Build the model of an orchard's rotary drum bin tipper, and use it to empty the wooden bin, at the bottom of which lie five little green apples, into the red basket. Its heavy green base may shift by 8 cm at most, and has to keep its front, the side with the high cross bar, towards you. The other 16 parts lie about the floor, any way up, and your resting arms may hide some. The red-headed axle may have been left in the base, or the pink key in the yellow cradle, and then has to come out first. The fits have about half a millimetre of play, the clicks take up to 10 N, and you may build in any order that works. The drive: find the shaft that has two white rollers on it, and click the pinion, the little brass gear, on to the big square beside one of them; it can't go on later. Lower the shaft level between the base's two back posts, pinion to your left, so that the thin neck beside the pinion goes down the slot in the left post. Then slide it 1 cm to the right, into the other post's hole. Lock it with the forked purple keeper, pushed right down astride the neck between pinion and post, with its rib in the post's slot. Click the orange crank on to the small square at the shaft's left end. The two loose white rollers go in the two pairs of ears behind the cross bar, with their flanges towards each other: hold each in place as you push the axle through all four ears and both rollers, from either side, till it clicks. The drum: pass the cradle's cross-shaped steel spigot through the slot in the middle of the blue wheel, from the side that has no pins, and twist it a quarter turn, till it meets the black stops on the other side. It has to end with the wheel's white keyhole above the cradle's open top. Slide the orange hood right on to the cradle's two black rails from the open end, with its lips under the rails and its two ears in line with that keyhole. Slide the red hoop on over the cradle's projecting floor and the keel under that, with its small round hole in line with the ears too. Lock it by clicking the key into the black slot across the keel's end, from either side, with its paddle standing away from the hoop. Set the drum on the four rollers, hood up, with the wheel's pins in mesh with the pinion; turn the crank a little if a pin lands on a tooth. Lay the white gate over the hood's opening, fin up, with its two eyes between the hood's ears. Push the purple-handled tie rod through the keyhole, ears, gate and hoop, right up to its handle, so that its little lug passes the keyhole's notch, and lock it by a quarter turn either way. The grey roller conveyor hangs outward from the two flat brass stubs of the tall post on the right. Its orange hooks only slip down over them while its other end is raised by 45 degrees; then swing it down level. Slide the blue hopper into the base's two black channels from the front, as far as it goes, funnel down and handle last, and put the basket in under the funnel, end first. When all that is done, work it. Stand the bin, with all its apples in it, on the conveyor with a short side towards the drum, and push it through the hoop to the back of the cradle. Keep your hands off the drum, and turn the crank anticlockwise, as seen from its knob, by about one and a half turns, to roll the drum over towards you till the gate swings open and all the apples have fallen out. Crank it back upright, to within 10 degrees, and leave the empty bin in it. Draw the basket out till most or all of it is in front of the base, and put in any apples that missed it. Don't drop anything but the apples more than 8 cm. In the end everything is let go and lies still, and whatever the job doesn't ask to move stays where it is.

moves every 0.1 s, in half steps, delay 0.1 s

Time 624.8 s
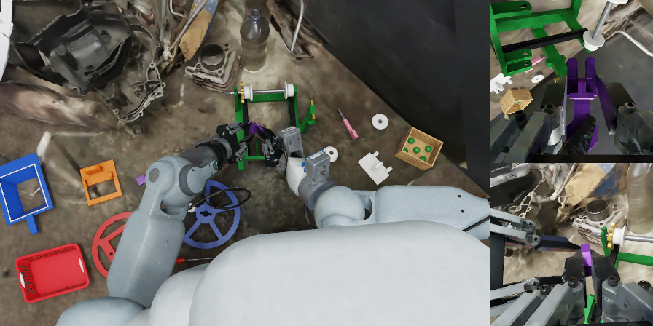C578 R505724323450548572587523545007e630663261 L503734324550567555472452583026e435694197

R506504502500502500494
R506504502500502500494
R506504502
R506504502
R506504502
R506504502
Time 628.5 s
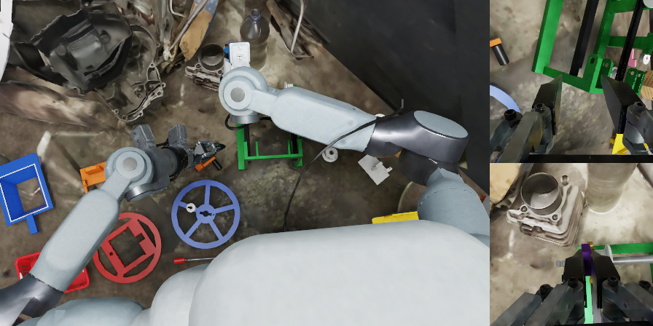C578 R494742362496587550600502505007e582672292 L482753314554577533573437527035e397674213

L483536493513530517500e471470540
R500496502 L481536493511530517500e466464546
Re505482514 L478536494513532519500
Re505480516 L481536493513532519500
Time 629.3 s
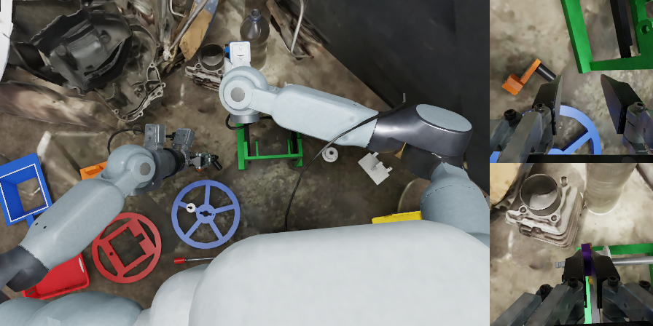C578 R494742362496587550600502505007e583670294 L475766313547584527588457478035e390666226

Re503484512 L481536493513532517500
Re503480514 L479536492511530517500
R502496504 L480534495513530517500e493484534
L482534497513530517500e495482538
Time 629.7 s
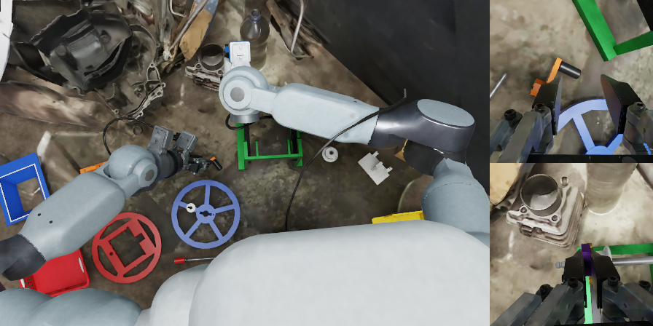C578 R494742362496587550600502505007e583668296 L471773312542587525584472454035e389663232

L478534494513530519500
L484522495507516513500
Re501486510 L492518493505514508500
Re503482512 L488520497507520511500
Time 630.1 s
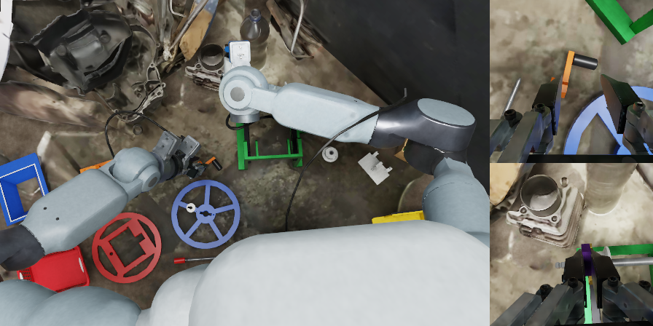C578 R494742362496587550600502505007e583667296 L468778312538589526577485439035e388661237

L488522497507518511500e500490524
L492514497504510506500e498490520
L492512497504510506500
L490512499506512506500
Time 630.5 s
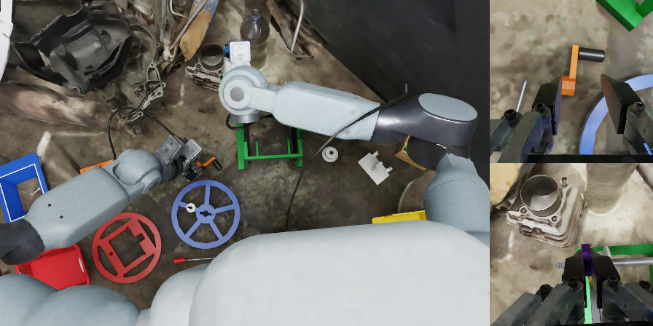C578 R494741362496587550600502506007e584665298 L467781312535590526571492430035e388660240

L492514495503512508500
Re501484512 L490516495503512508500
Re501482514 L492514497506512506500
L492510497502506504500
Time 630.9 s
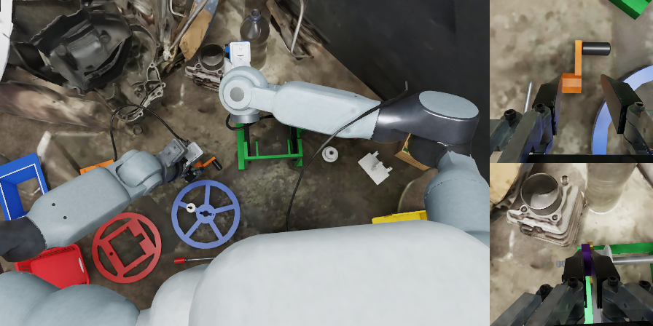C578 R494742362495587550600502505007e584664299 L465783311533591527565499424035e389660241

L496504496e499494510
L498502500e499494510
hold
hold
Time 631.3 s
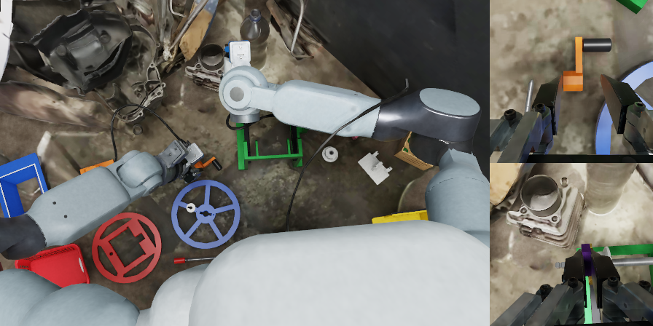C578 R494741362496586550600502506007e584663299 L465784311533591526563500422035e389659242

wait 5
R500500500502502500494
hold
R500506498
R498512496
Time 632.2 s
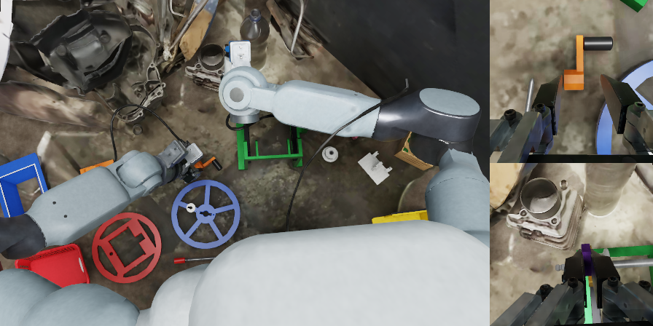C578 R494741363496586551600502505007e584663299 L465784311532591526563500423035e389659243

R498514496
R500512498
R500510500e500490506
R500510498e499490508
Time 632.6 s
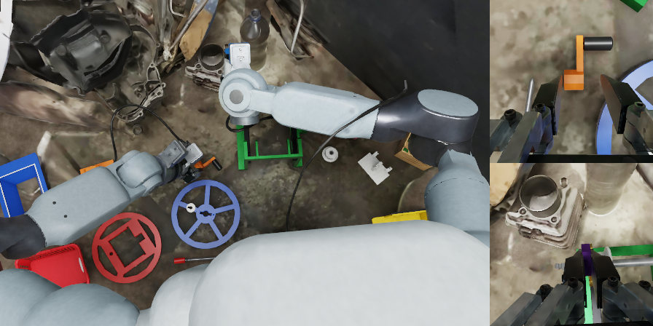C578 R494743363496586551600502505007e583663299 L465784311532591526563500423035e389659243

R502510500
R502512500
R502516498
R500500500500500500494
